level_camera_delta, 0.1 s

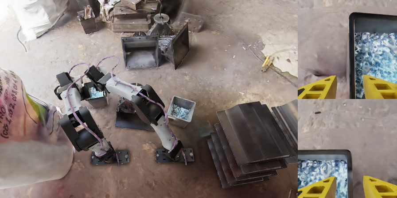R -271 785 571, -25 77 59, 95 10 28, 31. L -370 791 504, -5 85 52, 95 -12 28, 31. Camera 921, -1 86 51, 100 1 0

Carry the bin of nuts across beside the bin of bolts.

R498515505499501499500 L502512499497501501501
